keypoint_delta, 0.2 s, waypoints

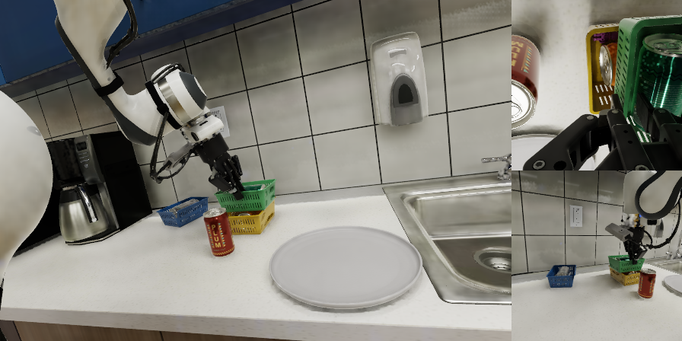R -78 173 691, 31 95 11, 36 -22 91, 22. Camera 287, -3 17 98, 98 20 0

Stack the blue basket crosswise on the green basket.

R499495495499499502496502494
